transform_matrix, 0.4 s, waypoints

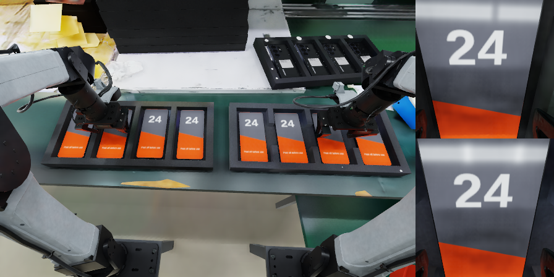R 336 -340 43, -1 -1 -100, 2 -100 1, 89. L 328 310 44, -2 0 -100, 3 -100 0, 83. Camera 59 8 561, 43 3 -90, 4 -100 -1
right matrix: 1.000 0.020 -0.009 0.336 0.020 -1.000 -0.006 -0.340 -0.009 0.006 -1.000 0.043; gripper: 0.089
left matrix: 0.999 0.027 -0.023 0.328 0.027 -1.000 -0.004 0.310 -0.023 0.003 -1.000 0.044; gripper: 0.083

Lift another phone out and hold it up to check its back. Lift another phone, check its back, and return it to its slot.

right matrix: 1.000 0.012 -0.009 0.337 0.012 -1.000 -0.008 -0.341 -0.009 0.008 -1.000 0.025; gripper: 0.090
left matrix: 0.999 0.027 -0.024 0.328 0.027 -1.000 0.004 0.310 -0.024 -0.005 -1.000 0.028
